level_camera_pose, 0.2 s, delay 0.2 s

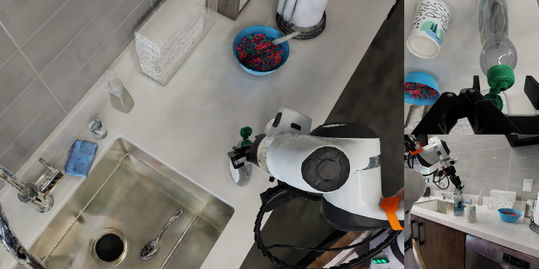R 105 841 328, -23 87 44, -90 -1 -44, 58. Camera 1062, 0 92 39, 100 0 0
R526710332477587544410499456058

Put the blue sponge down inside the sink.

R527712332478587544410500456088
